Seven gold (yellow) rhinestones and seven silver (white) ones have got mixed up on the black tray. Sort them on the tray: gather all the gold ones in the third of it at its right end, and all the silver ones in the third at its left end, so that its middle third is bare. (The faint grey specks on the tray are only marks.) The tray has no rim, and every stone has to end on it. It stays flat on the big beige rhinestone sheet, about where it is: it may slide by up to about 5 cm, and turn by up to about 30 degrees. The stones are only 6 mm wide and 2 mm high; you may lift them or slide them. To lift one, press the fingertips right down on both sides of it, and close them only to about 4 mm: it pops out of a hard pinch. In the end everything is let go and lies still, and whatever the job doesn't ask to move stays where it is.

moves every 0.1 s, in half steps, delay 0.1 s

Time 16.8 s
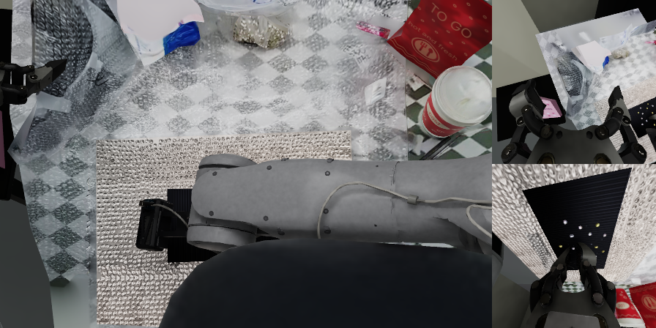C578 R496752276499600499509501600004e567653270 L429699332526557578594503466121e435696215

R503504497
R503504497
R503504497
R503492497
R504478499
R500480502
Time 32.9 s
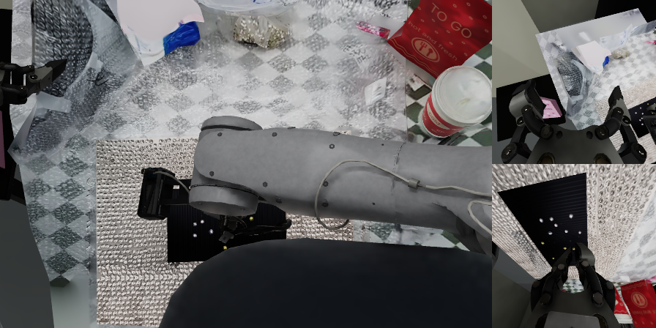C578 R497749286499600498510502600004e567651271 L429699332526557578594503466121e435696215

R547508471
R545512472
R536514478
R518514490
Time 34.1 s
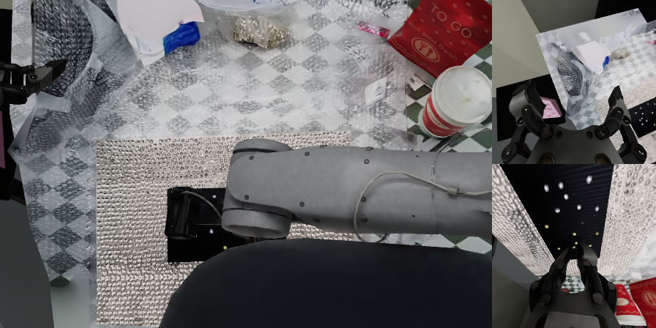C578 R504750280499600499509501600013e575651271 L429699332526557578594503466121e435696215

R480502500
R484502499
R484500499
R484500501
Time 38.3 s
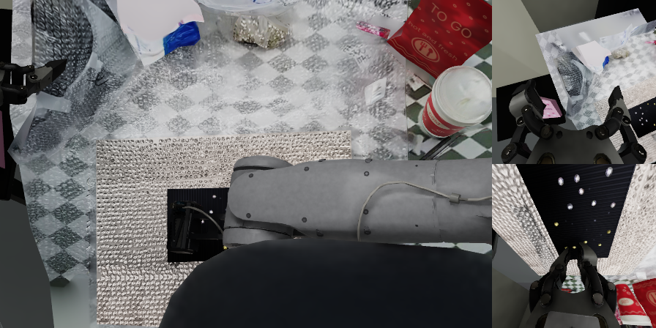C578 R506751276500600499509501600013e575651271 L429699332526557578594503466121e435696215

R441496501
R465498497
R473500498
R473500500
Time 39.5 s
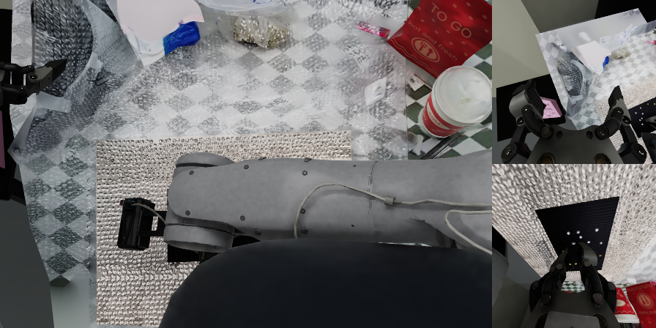C578 R490750276500600499509501600013e562653270 L429699332526557578594503466121e435696215

R493500497
hold
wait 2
R500506500
R500512500
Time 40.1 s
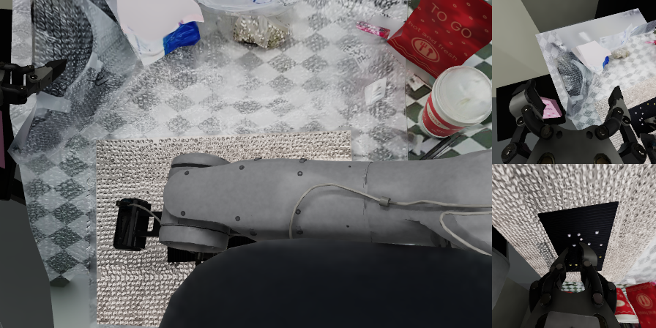C578 R489750276500600499509501600013e560653270 L429699332526557578594503466121e435696215

R502516500
R502516500
R502510500500500500494
R502506500500500500494
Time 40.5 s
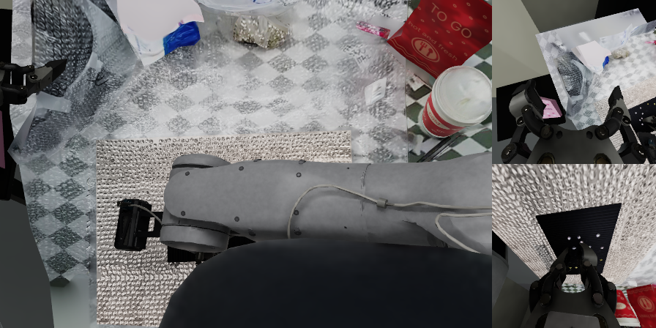C578 R489752276499600499509501600011e560654269 L429699332526557578594503466121e435696215

R502506498
R503504495
R503504495
R503504495
R503492495
R503478495
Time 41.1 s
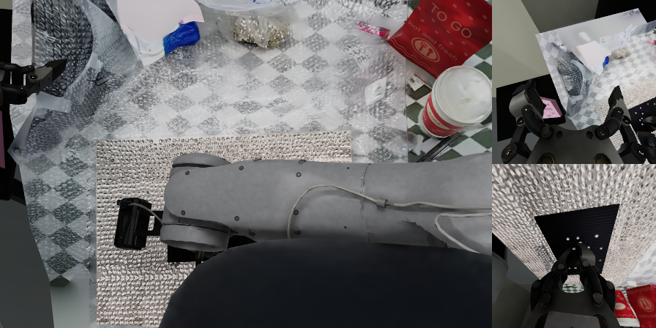C578 R489752276499600499509501600006e560654269 L429699332526557578594503466121e435696215

R500480502
R497490507
R501498504
R501498504
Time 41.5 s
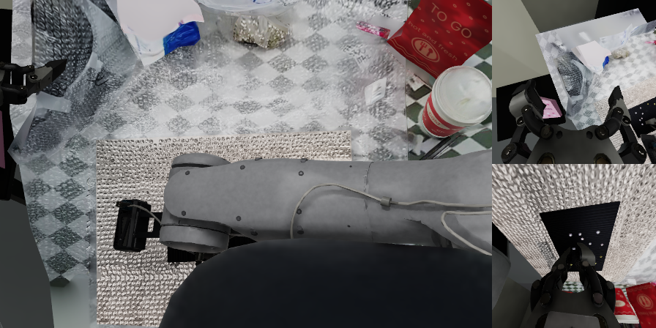C578 R489749276499600499509501600006e561653270 L429699332526557578594503466121e435696215

R501498504
R501498504
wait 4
R492498493
R487498488
R477500478
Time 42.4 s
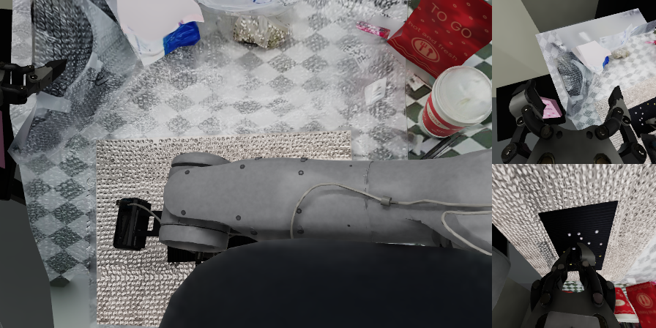C578 R488749276499600499509501600006e560653270 L429699332526557578594503466121e435696215

R471506471
R472510475
R479514480
R492516490
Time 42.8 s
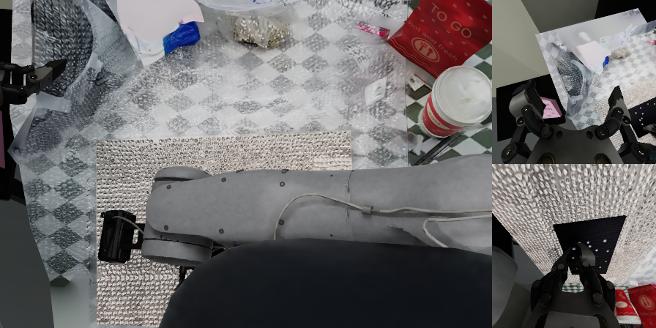C578 R483750272499600499509501600006e556655269 L429699332526557578594503466121e435696215

R497514495
R500508500500500500508
R500504498500500500508
R502494498500500500506
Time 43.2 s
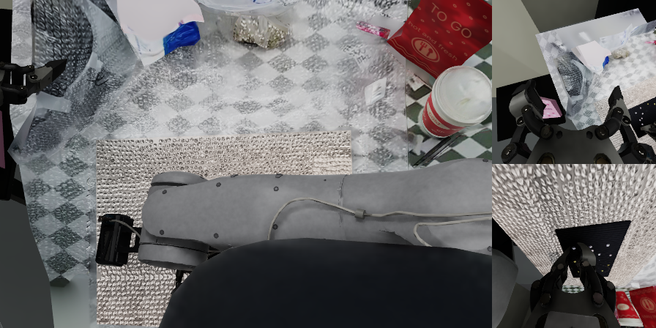C578 R483752271499600499509501600010e555656268 L429699332526557578594503466121e435696215

R503488497
R520488500
R533494499
R535500501
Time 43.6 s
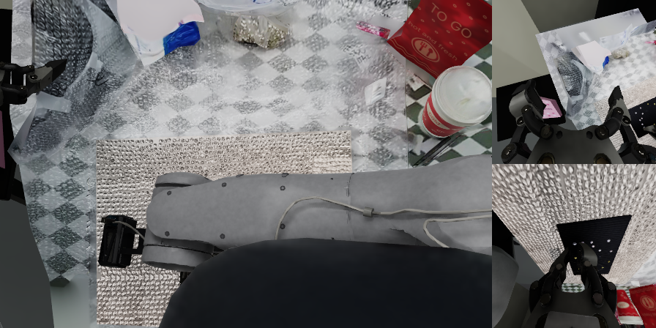C578 R486750271499600499509501600013e558655269 L429699332526557578594503466121e435696215

R520502500
R518502500
R518500498
R520500500
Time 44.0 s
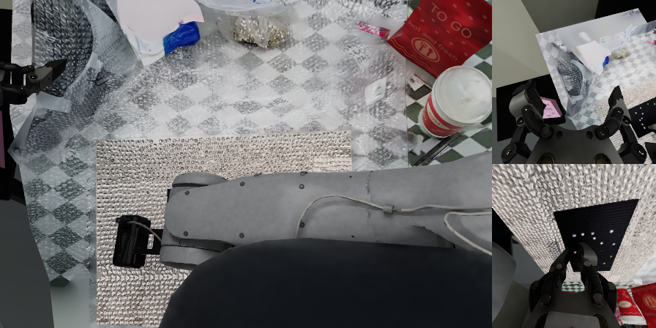C578 R489750270499600499509502600013e562654270 L429699332526557578594503466121e435696215

R516502501
R516502501
R516502501e509486504
R515500501e507486505
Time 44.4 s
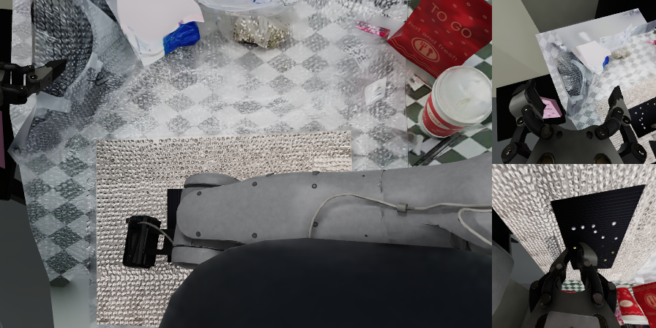C578 R493750270499600498509502600013e565653270 L429699332526557578594503466121e435696215

R511500502
R506502499
hold
hold
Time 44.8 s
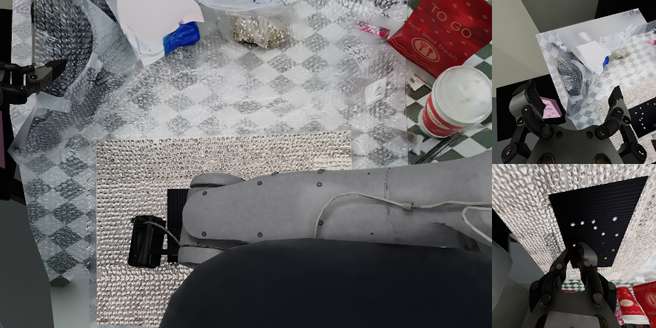C578 R494750270499600499509501600013e566652271 L429699332526557578594503466121e435696215

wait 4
R500506500
R498512500
R498516500
R498514498
R500508498500500500493
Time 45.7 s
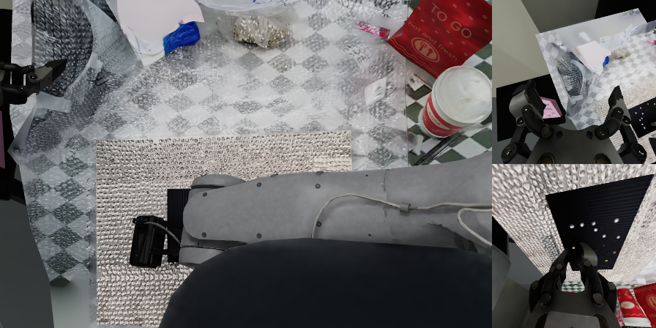C578 R494752271499600499509501600013e565653270 L429699332526557578594503466121e435696215

R500506498500500500493
R501506496
R503504495
R501504496
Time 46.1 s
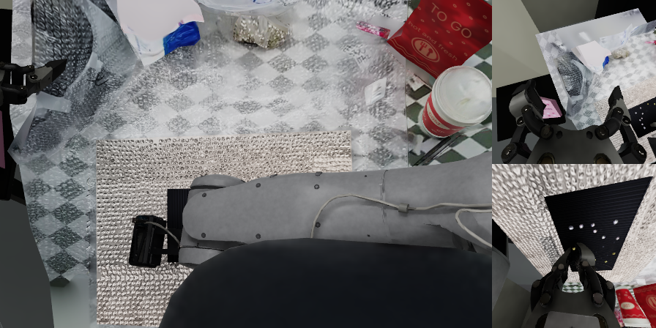C578 R494752271499600500509501600005e565653270 L429699332526557578594503466121e435696215

R501504496
R501492496
R501478496
R500480500
R497488505
R500496502
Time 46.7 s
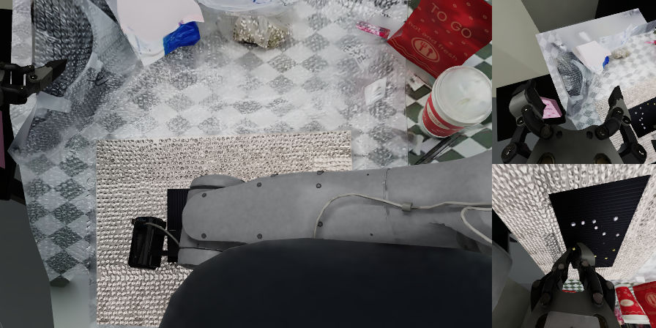C578 R494750270499600499509501600005e566652271 L429699332526557578594503466121e435696215

hold
R498496500
R498496500
hold
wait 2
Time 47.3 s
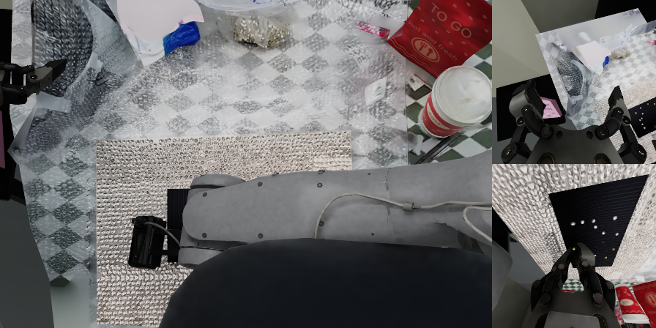C578 R494749270499600499509501600005e567651271 L429699332526557578594503466121e435696215

hold
R517500502
R534500505
R557504508
R572508509
R553506507
